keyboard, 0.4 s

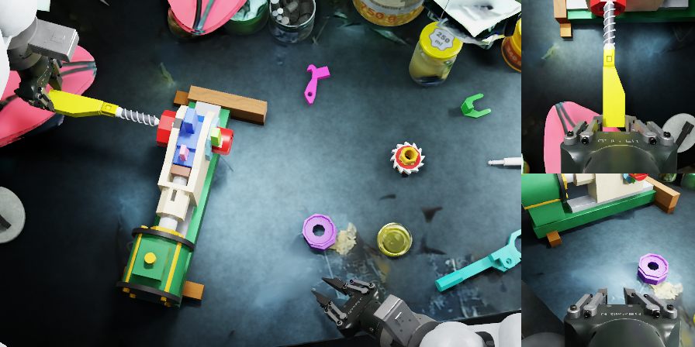R 99 1233 201, -53 70 47, 67 1 74, 25. L -335 1122 489, 1 100 -1, -25 -1 -97, 33. Camera 1278, 0 95 31, 100 0 0

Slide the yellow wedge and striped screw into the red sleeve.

R> x1 L> a5 f24 w4 q1 x33
